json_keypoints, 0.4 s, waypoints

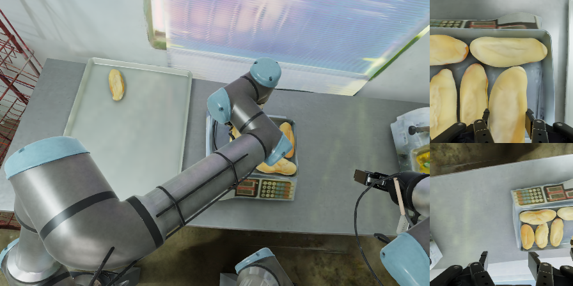R 359 -419 419, 45 -7 -89, 13 99 -1, 61. L 572 -135 188, 0 1 -100, -3 100 1, 51. Camera 165 26 972, 40 -9 -91, 6 -99 13
{"right": {"points": [304.6, -411.3, 525.3, 353.8, -459.4, 419.0, 364.2, -379.3, 418.2]}, "left": {"points": [572.4, -135.3, 307.5, 571.1, -99.3, 187.7, 573.0, -170.1, 187.3]}}

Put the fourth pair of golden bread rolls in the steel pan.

{"right": {"points": [304.7, -411.5, 525.1, 353.9, -459.6, 418.8, 364.3, -379.3, 418.1]}, "left": {"points": [574.4, -130.1, 308.6, 573.3, -94.6, 188.7, 575.1, -164.9, 188.5]}}
